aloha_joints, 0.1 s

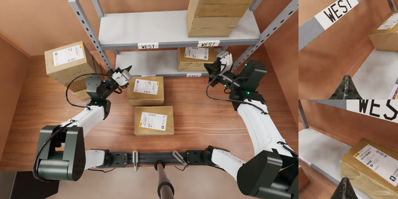R joints -13 78 48 0 -44 -22, 394 -232 237, 79 52 -33, 55 -83 0, 0. L joints -4 90 33 53 38 35, 400 114 236, 75 -66 -5, -57 -60 -56, 0. Camera 50 10 786, 33 3 -94, -2 -100 -4
[-0.070, 1.569, 0.575, 0.927, 0.660, 0.608, 0.00, -0.230, 1.360, 0.844, 0.006, -0.762, -0.386, 0.00]

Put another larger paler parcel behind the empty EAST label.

[0.072, 1.704, 0.420, 1.078, 0.761, 0.947, 0.00, -0.095, 1.445, 0.696, 0.074, -0.698, -0.476, 0.00]
